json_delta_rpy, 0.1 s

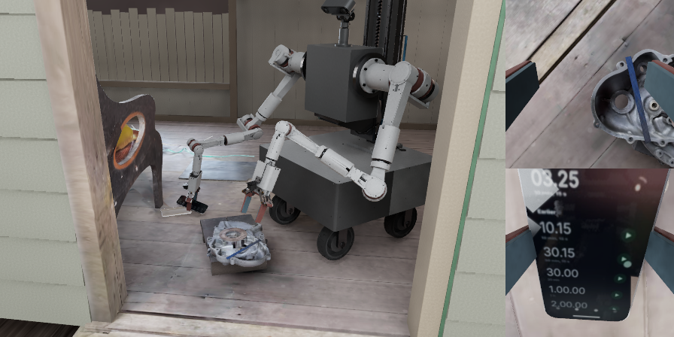R 536 -498 57, 7 -24 -97, -68 -72 13, 73. L 621 241 329, 41 3 -91, 8 -100 0, 77. Base. Camera 1294 1422 1000, -47 -81 -34, -87 50 0

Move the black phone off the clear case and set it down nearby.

{"right": {"position": {"x": -11.2, "y": 12.0, "z": -8.7}, "rotation": {"roll": 3.8, "pitch": 2.0, "yaw": 1.9}, "grip": 0.74}, "left": {"grip": 1.00}}
